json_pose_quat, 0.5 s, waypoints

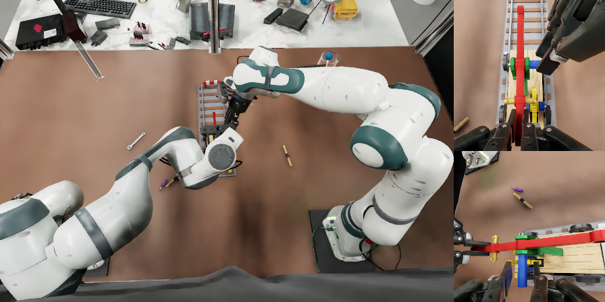R 347 -28 201, -44 41 -80, 89 6 -45, 30. L 262 3 197, 45 4 -89, 6 -100 -1, 10. Camera -154 -9 1117, 41 -2 -91, -3 -100 2
{"right": {"position": [0.347, -0.028, 0.201], "rotation": [0.315, -0.685, -0.657, 0.017], "gripper": 0.030}, "left": {"position": [0.262, 0.003, 0.197], "rotation": [0.011, -0.972, -0.029, -0.233], "gripper": 0.010}}

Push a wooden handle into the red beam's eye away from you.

{"right": {"position": [0.359, -0.082, 0.234], "rotation": [0.276, -0.719, -0.637, 0.028]}, "left": {"rotation": [0.010, -0.972, -0.029, -0.234], "gripper": 0.000}}
